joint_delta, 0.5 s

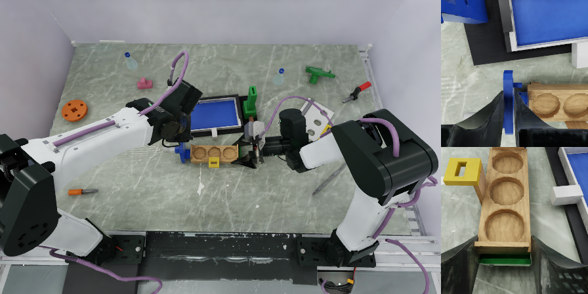R joints 22 115 36 43 -64 -33, 276 -41 24, 0 97 -25, 100 0 1, 52. L joints -36 97 63 -31 -17 -31, 315 118 75, 50 0 -87, 0 -100 0, 10. Camera 1 -1 720, 39 1 -92, 1 -100 0

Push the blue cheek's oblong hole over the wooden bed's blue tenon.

R500500500500500500459 L486507511499494484490
